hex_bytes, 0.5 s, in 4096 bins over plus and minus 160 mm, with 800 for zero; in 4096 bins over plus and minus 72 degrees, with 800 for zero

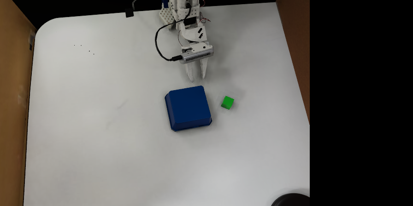R 110 716 342, 22 57 -79, 96 2 28, 26. Camera 749, -1 94 35, 100 1 0

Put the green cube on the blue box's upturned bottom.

63B8D671778C89665CA19
